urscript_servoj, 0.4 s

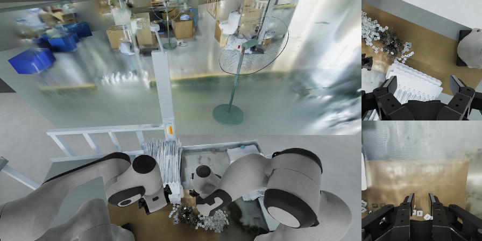R joints -1 12 -4 -152 4 164 1, 251 -46 44, 0 0 -100, 8 -100 0, 25. L joints 3 -58 2 -164 1 103 48, 128 168 314, -2 2 -100, -45 89 3, 85. Camera -113 26 1083, 70 5 -71, 4 -100 -3
servoj([-0.0174, 0.2061, -0.0705, -2.6564, 0.0675, 2.8579, 0.0129]) # right
rq_move(181) # right
servoj([0.0517, -1.0206, 0.0369, -2.8550, 0.0234, 1.8043, 0.8395]) # left
rq_move(0) # left

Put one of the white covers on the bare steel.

servoj([0.0258, 0.2318, -0.0639, -2.6527, 0.0528, 2.8861, 0.0677]) # right
